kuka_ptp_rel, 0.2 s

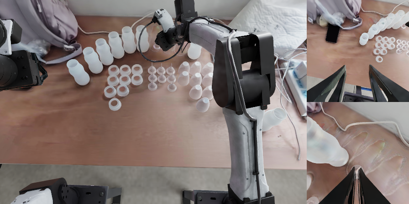R joints 14 144 115 -21 -25 -22, 585 -9 36, 46 56 -70, 73 -68 -6, 9. L joints 12 67 70 -63 0 0, 272 289 229, 49 11 -86, 21 -98 0, 52. Camera 50 -10 564, 43 2 -90, 4 -100 -1

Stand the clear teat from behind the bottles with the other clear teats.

R: PTP_REL {A1 0.81, A2 -6.24, A3 -9.40, A4 2.21, A5 1.04, A6 0.37}
R: GRIP(8.1)
L: GRIP(52.9)
